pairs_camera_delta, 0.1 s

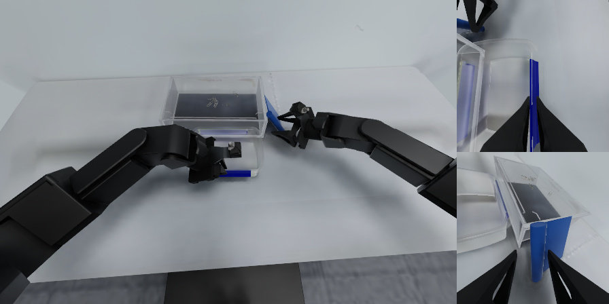R 154 -81 568, -73 -18 67, 41 -89 21, 51. L -15 48 489, 53 36 77, 0 90 -43, 11. Base. Camera 512, 0 -50 -86

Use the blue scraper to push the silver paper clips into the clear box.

R: position x=+3 y=+0 z=+3 rotation rx=-0.1 ry=+0.5 rz=+0.1 grip=+1 | L: position x=+0 y=+0 z=+0 rotation rx=+0.0 ry=-0.1 rz=+0.0 grip=-5 | base forward=+0 left=+0 turn_left=+0.0
